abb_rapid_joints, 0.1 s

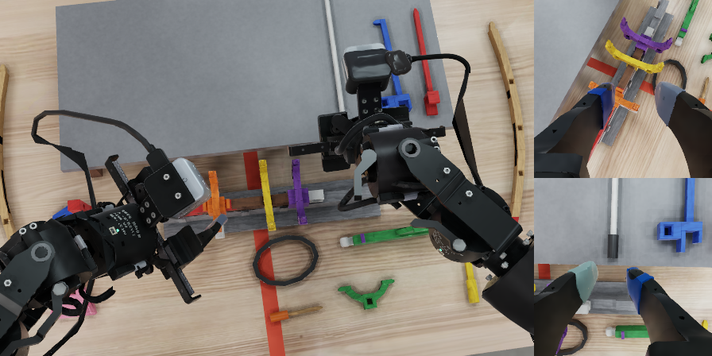R joints 33 26 -49 85 43 -39 -50, 367 -116 126, 48 1 -88, 1 -100 -1, 27. L joints -24 -48 48 99 -42 -26 25, 284 56 169, 32 -69 -65, -91 -42 0, 33. Camera 130 14 824, 26 -3 -97, -12 -99 0
T_ROB_R: MoveAbsJ [33.4,26.2,-49.0,84.8,42.8,-38.7,-49.6], vmax, fine, tool0;
T_ROB_R: g_MoveTo 26.8;
T_ROB_L: MoveAbsJ [-23.7,-48.1,48.1,98.5,-41.7,-25.9,25.5], vmax, fine, tool0;
T_ROB_L: g_MoveTo 32.7;

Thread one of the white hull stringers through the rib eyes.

T_ROB_R: MoveAbsJ [32.7,21.7,-44.2,81.3,37.0,-37.3,-51.8], vmax, fine, tool0;
T_ROB_R: g_MoveTo 25.8;
T_ROB_L: MoveAbsJ [-25.5,-49.1,50.9,98.5,-42.5,-24.8,24.3], vmax, fine, tool0;
T_ROB_L: g_MoveTo 33.8;
